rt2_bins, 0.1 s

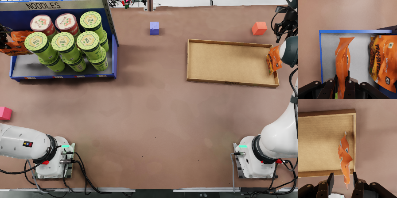R 575 -725 160, -57 6 -82, -13 -99 2, 40. L 497 746 245, 8 0 -100, 100 2 8, 15. Camera -91 13 1034, 35 1 -94, 0 -100 -1

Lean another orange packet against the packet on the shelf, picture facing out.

0 128 128 127 128 129 128 142 135 128 121 128 128 128 255
